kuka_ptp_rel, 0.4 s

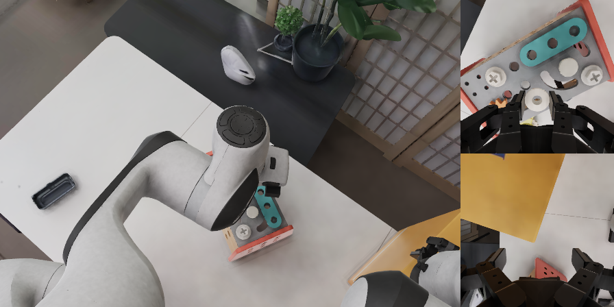R joints 1 -46 -1 -152 -1 111 45, 329 -231 354, 8 0 -100, -100 -2 -8, 85. L joints 25 -33 -47 -156 -30 128 21, 345 104 207, -1 0 -100, -89 -45 1, 30. Camera 160 0 1019, 28 18 -94, 54 -84 0

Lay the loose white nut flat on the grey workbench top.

L: PTP_REL {A1 -1.07, A2 -0.27, A3 0.06, A4 -1.28, A5 -0.64, A6 0.97, A7 0.57}
L: GRIP(0.0)
